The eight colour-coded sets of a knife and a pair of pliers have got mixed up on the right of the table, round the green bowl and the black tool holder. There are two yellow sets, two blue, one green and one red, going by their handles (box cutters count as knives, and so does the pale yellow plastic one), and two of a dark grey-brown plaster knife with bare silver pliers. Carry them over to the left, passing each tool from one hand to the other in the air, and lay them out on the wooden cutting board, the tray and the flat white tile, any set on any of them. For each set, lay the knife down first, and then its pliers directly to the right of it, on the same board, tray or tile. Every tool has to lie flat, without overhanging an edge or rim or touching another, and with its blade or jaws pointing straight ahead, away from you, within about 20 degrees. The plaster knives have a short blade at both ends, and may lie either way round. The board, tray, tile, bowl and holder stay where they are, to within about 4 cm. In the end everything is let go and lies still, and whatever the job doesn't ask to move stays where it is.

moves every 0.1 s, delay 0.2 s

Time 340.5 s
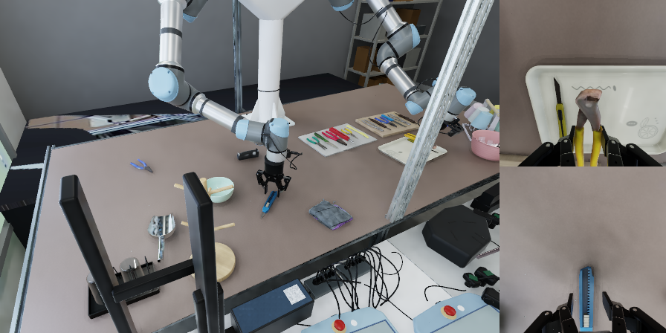C535 R523695476500600500593500462053 L727690576483594530413500451042

R500511502 L500525500
R500509502 L500519500
R501509502 L500516500
R502509502 L500514500
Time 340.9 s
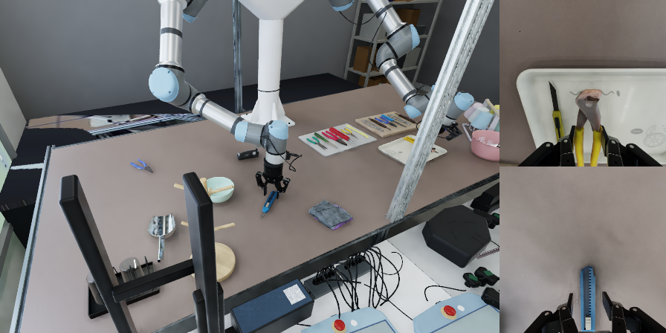C535 R522697476500600500592500461053 L727695576483594530412500452042

R502508502 L500511500
R502508502 L500509500
R502506502500500500460 L500507500500501500514
R503504502500500500460 L500504500500501500510
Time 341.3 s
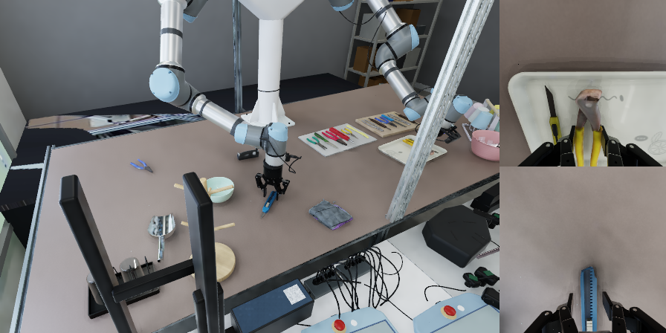C535 R522699476500600500592500460053 L727698575483594531412500452042

R503502502500500500460 L500503500500500500510
R503501502 L500502501500500500510
R502500502500499500464 L500501501500500500509
R502499502500499500476
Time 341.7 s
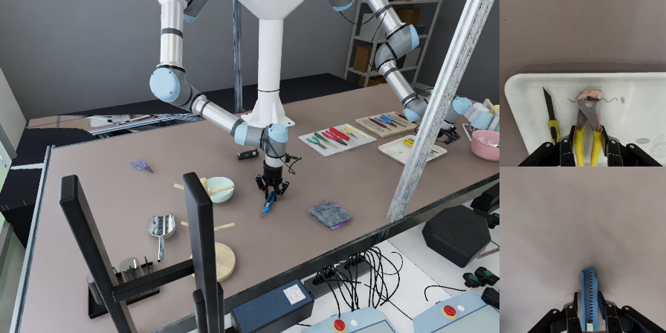C535 R522700476500600500592500460031 L727700575483594531412500453048

R502497502500499500476 L500498501
R502495502500499500476 L500495501
R502485502 L500485501
R501475501 L501474502
